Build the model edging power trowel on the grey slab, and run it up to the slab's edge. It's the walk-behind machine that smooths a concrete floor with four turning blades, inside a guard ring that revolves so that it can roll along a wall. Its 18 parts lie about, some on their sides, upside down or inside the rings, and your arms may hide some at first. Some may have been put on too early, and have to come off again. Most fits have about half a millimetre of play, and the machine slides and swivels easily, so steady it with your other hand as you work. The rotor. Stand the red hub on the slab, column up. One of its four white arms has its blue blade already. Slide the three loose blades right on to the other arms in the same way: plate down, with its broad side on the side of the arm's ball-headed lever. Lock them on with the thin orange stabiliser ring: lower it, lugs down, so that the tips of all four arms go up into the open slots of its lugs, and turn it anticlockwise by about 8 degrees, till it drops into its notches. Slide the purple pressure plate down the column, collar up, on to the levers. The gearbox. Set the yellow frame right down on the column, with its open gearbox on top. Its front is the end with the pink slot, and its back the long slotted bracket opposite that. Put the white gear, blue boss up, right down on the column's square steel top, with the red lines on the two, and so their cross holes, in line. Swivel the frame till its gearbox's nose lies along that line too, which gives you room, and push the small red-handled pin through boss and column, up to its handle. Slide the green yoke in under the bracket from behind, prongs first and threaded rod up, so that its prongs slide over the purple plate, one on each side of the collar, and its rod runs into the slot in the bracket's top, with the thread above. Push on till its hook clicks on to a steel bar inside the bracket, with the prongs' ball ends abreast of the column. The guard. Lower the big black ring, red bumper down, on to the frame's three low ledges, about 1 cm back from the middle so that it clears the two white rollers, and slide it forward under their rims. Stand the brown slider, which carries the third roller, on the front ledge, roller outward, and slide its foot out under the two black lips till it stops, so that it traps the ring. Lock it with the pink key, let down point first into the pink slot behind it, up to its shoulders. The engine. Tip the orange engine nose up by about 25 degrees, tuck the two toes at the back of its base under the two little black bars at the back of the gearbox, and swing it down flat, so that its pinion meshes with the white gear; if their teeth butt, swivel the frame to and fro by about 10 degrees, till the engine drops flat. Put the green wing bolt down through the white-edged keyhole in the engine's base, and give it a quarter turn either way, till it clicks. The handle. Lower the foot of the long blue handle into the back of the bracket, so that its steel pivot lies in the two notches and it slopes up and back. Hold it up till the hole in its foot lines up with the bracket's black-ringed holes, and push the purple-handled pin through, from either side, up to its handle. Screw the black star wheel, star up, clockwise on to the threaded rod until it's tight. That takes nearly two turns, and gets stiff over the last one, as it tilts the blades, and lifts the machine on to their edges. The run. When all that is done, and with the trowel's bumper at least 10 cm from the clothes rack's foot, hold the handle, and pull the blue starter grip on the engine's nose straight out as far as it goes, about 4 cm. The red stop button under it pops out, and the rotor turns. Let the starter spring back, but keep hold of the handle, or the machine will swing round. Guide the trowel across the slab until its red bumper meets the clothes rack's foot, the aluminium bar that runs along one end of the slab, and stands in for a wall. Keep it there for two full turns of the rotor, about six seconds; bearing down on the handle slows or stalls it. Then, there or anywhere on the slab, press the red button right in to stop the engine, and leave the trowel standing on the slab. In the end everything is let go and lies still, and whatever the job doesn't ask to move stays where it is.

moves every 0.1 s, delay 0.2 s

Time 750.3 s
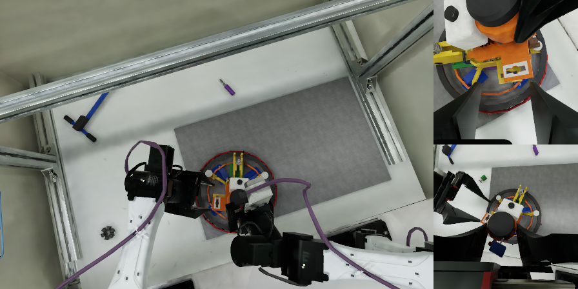C579 R513695253461560570592517536063 L494706254545589493482501402063

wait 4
R501502501
R501502501
R501503502
R501503503
R500503503
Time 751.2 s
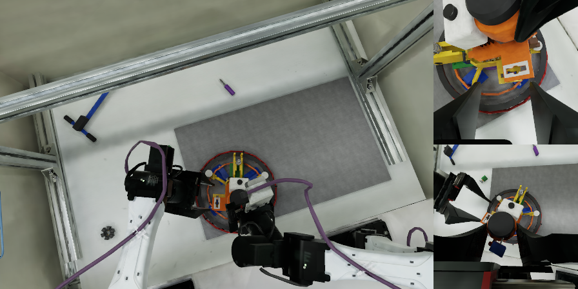C579 R513695253461560570592518536063 L494706254545589493482501402063

R499503503
R499502503
R498503503
R499503503
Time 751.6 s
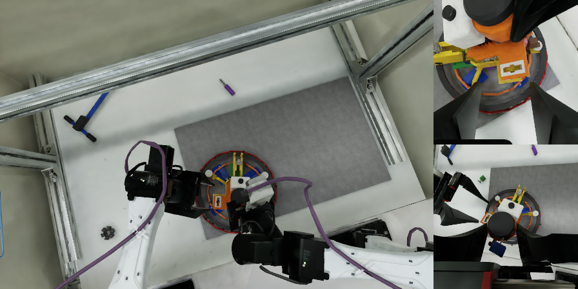C579 R514696254462560570592517535063 L494706254545589493482501402063

R498502503
R498501504
R498501504
R498501505
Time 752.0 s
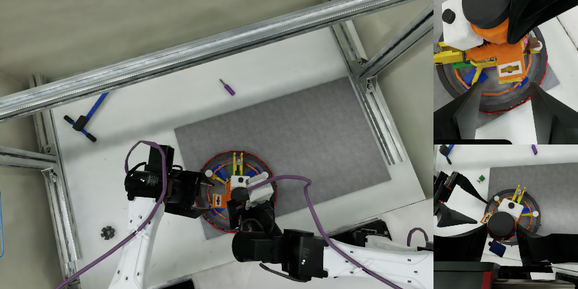C579 R514697255462560570592517535063 L494706254545589493482501402063

R499501506
R499500506
R500500507
R499500506
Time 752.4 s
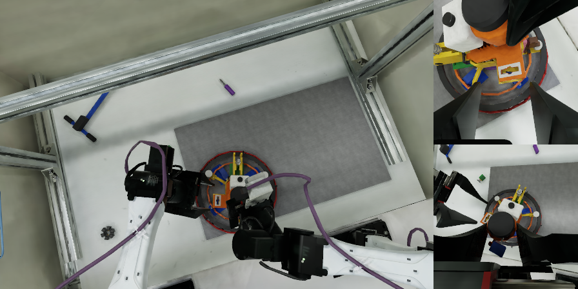C579 R514697255461561569592518536063 L494706254545589493482501402063

R499500506
R499500505
R500500505
R500500505
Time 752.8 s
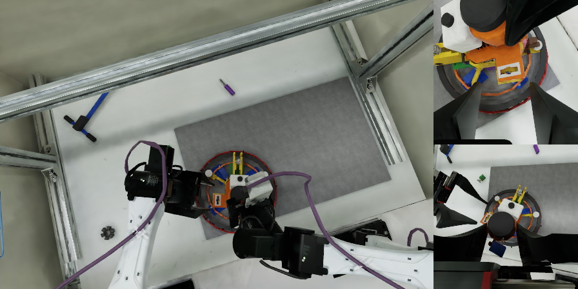C579 R514697255461561569591518536063 L494706254545589493482501402063

R500500504
hold
hold
hold
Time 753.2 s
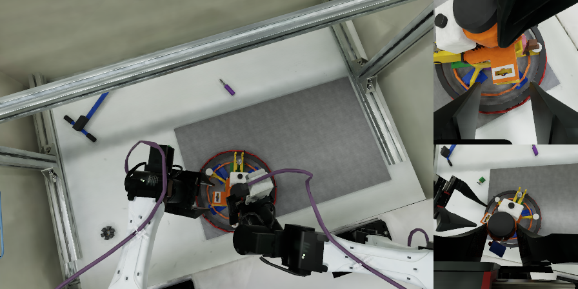C579 R514697257461560570592519535063 L494706254545589493482501402063

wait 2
R500501498502500499490
R499502497504500499490
R499503497506501499490
R499504497508502499490
R498504497509503499490
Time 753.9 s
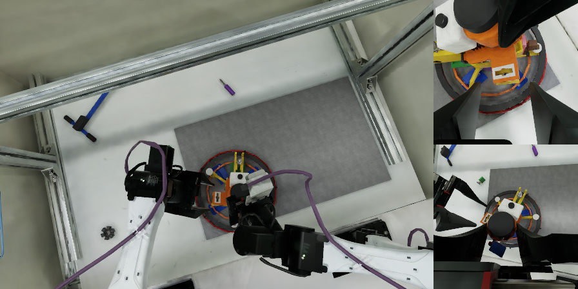C579 R514698257461559570592518536063 L494706254545589493482501402063

R497505498509503500490
R497505499510503500490
R498505499510503501490
R497506498511503500490
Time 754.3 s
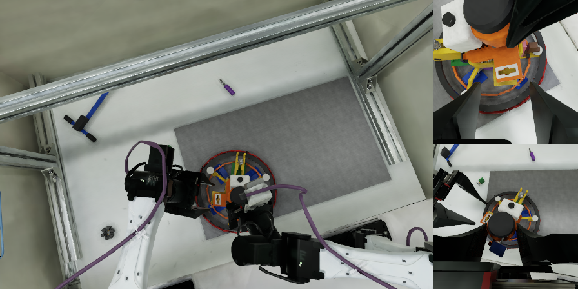C579 R514699255462554575592514537063 L494706254545589493482501402063

R497506498511502500490
R498507498511502500490
R498506498511502500490
R498506498511502500490
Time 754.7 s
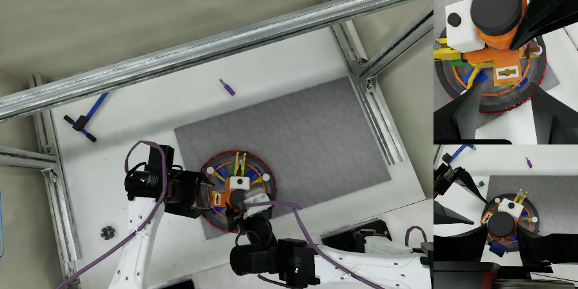C579 R514700254463547580592510537063 L494706254545589493482501402063

R498506498510501500490
R498506499510501500490
R498505499509501500490
R498506498509501500490
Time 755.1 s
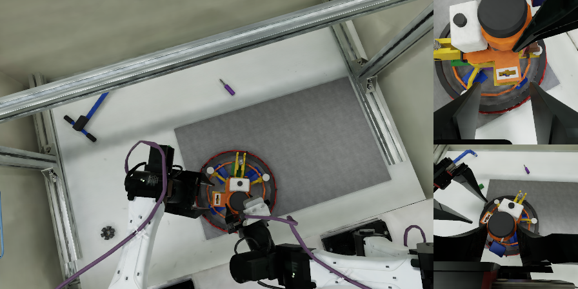C579 R514701253463539585593506537063 L494706254545589493482501402063

R498506498509501500490
R499506498508501500490
R499505499507501499490
R499504499505501499490
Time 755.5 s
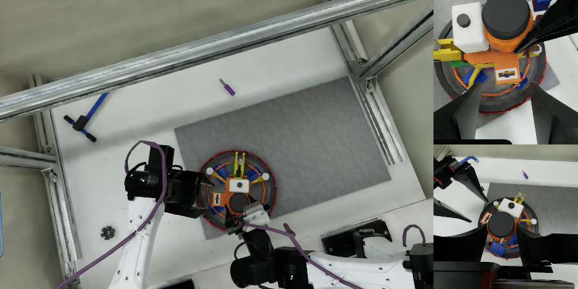C579 R513702252463532587593503538063 L494706254545589493482501402063

R499504500503501499490
R500504500
R500504500
R500505500
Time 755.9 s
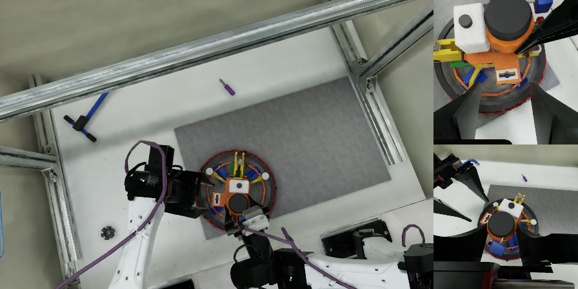C579 R513703252463528589593502538063 L494706254545589493482501402063

R500504500
R500504500
R500504500
R500504500
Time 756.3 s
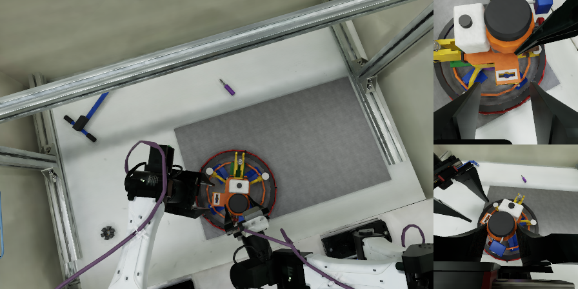C579 R513703252464527589593501537063 L494706254545589493482501402063

R500504500
R500504499
R500504499
R500504499
R500504499
R500504499
R500504499
R500504499
R500504499
R500503499
R500500500500500500490
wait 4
R499500500500502500490
R499500500500504500490
R499500501500505500490
R499500501499506500490
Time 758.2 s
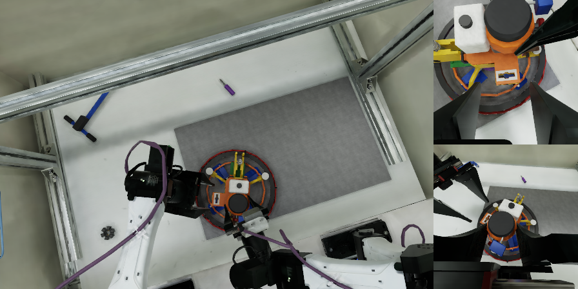C579 R513703252465526590593501536063 L494706254545589493482501402063

R499500501499506500490
R499500501499506500490
R500500500499506500490
R500500500499505500490
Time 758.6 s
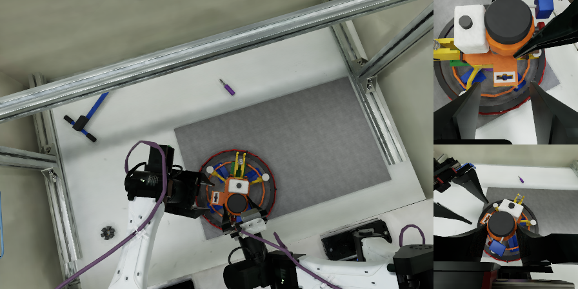C579 R512703252469525592595501532063 L494706254545589493482501402063

R500500500499505500490
R500500500498505500490
R500500500498505500490
R501500500498504500490
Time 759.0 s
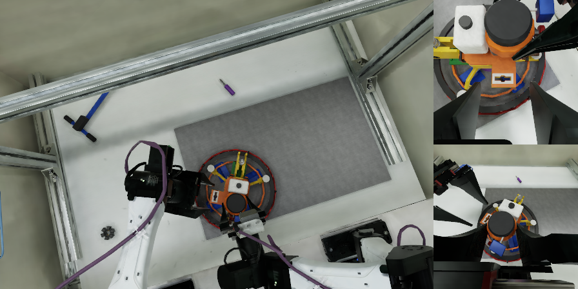C579 R512703252474525593596501527063 L494706254545589493482501402063

hold
R502500500499500500490
R502500500
R502500501499497499490
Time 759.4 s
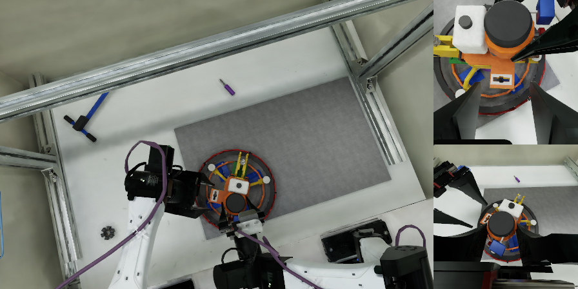C579 R512703252477525594597502524063 L494706254545589493482501402063

R503500501499496499490
R503500501499495499490
R503500501499494499490
R503500501499494498490
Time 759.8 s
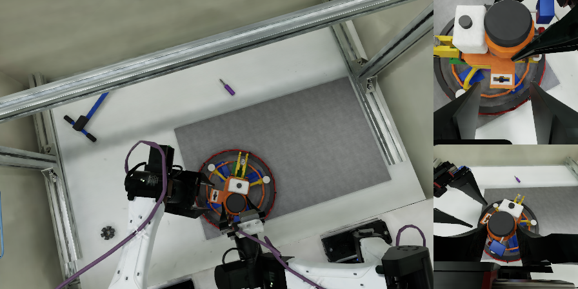C579 R512703252475524594597502525063 L494706254545589493482501402063

R503500501498493498490
R503500501498493498490
R503499501498492498490
R503499501498492497490
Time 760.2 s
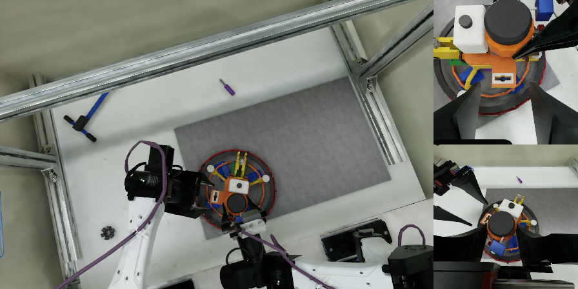C579 R512703252471524593596503529063 L494706254545589493482501402063

R503499500499492498490
R502499500499492498490
R503499500499493498490
R502499500499494497490
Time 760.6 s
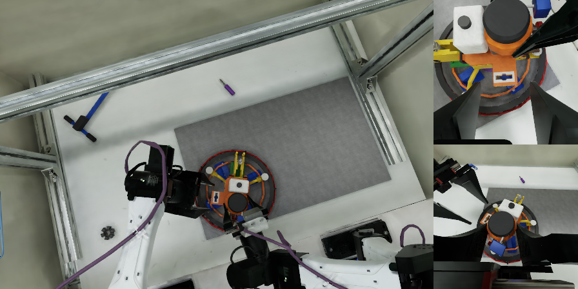C579 R513703252466524591594503534063 L494706254545589493482501402063

R502499500499496497490
R502499500499497498490
R503499501499498498490
R503499501
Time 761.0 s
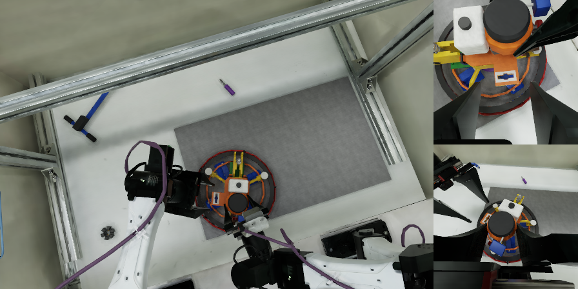C579 R513703252463525590593502537063 L494706254545589493482501402063

R503499501
R503499501
R502499501
R502499501
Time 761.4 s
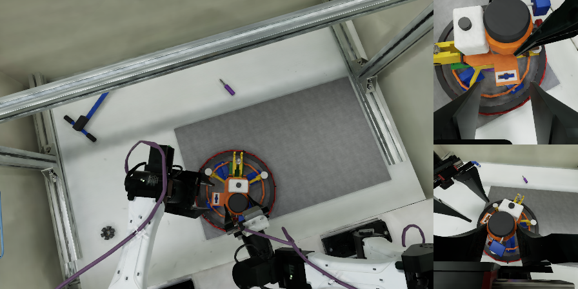C579 R513703252462526589592502539063 L494706254545589493482501402063

R502499501
R502498501
R502498501
R502498501
R501498501
R501498501
R501498501
R501498501
R501498501
R501498501
R501498501
R501498501
R501498501
R501498501
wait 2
R500499500 L491505509501502503507
R499499500 L483510517502504506507
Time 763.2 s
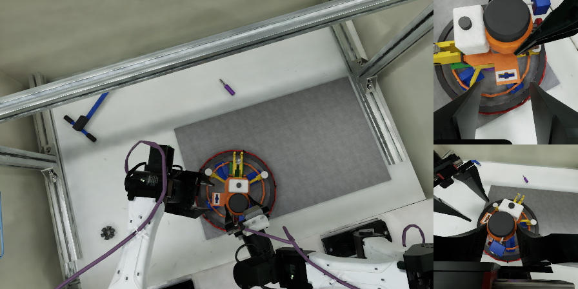C579 R513703252461527588592501540063 L494706254545589493482501402063

L474516527504507510506
R498499500 L467520533505510512500
R498499500 L466521532505511513500
R498499500500500500524 L465520531504512513500
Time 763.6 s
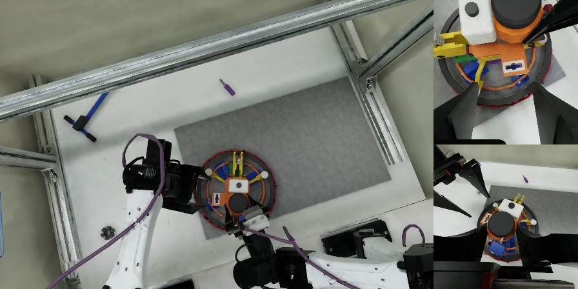C579 R513703252461527588592501540063 L491708259541591493479502402070

R498499500500500500524 L464520530504512514500
R497499500500500500523 L463520530504513514500
R494496498499500504500 L462522530504513514500
R492494498499500506500 L462521530504513515500
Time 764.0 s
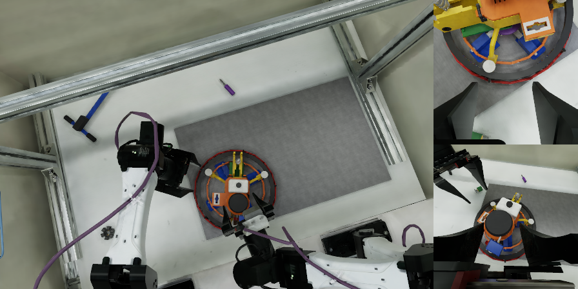C579 R515704253463528589592497540084 L482714269531595495470504405070

R491494497499500506500 L461521530504513515500
R492492494499499506500 L461521531504513515500
R493491491499499506500 L461521531504512515500
R493490489499499506500 L462520529503512514500
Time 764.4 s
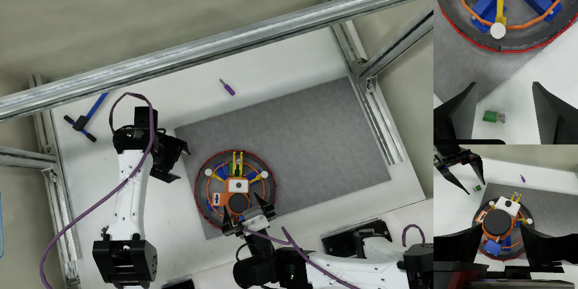C579 R515704253463528589592495539085 L473719279519598497460505408070

R495484484498499507500 L463520527503511514500
R497479478498499508500 L464518526503511514500
R499468479498500508500 L473513517502508511500
R501458482498501509500 L481508510501506508500
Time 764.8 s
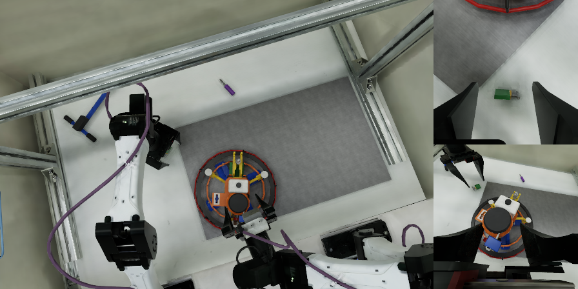C579 R516704251464528589591493540085 L464725289509600500451504413070

R501455490498501508500 L487505503500504505500
R501457495498502507500 L490502502500503504500
R500465496498501505500 L491503503500502503500
R497470495499501504500 L492503503500501503500
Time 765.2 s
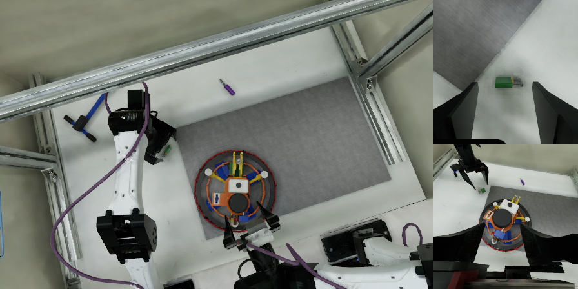C579 R516693246463528589592496540085 L460727292503600501447502416070

R494465493499500504500 L493503503
R491458492500500504500 L495503501
R490459491500500505500 L498502500
R489460490500501504500
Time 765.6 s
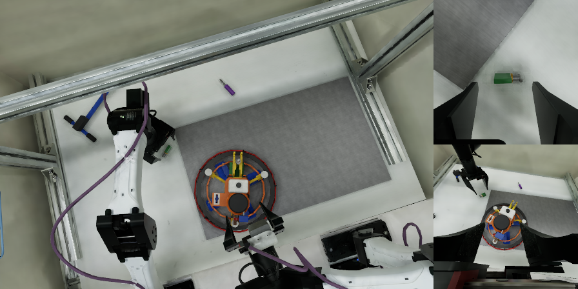C579 R516684246464528589592496539085 L459727292501600501446501416070

R488465490
R486465489501501500500
R482467486502501499500
R480470484504502498500
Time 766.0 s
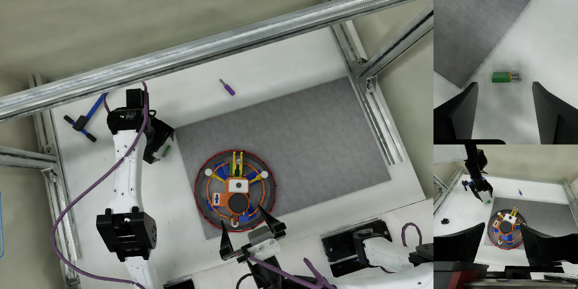C579 R512669244463526589592499538085 L458728292501600500445501416070

R475492481505502498500
R474514480506503498500
R480537482505502498500
R482544484504502501500
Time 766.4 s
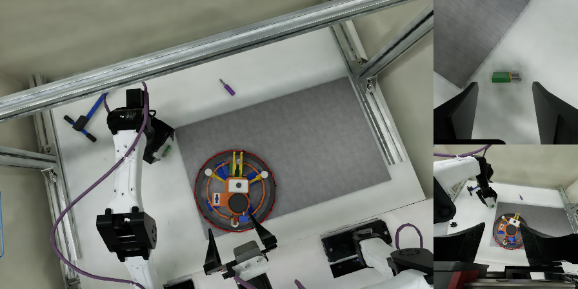C579 R506659240465523591593496537085 L458728292501600500445501416070

R484545487503501504500
R488534490502501505500
R486537490501501506500
R484540489501500507500
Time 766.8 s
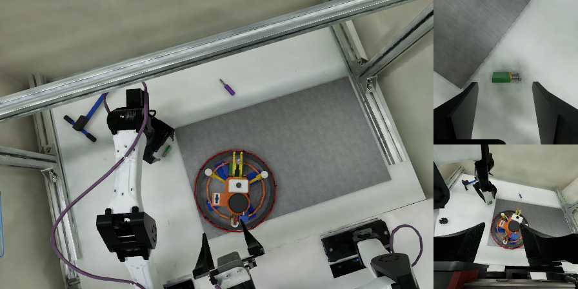C579 R503671237468521592593487535085 L458728292501600500445501416070

R485549488502500507500
R486543489501500506500
R485542489500500507500
R486542490500500508500
